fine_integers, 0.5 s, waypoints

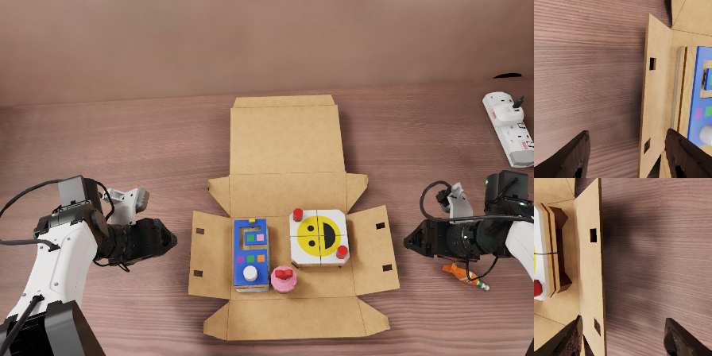R 301 -241 87, 26 47 -84, -4 -87 -50, 48. L 321 254 99, 26 -46 -85, 2 -87 49, 49. Camera 10 55 898, 49 -1 -87, -4 -100 -1
30125,-24065,8702,-26061,1493,-3253,4775,32118,25403,9942,26184,1209,3357,4851

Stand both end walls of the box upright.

28969,-23014,8502,-24537,1212,-2714,4902,30251,23882,8742,24710,701,2569,4860
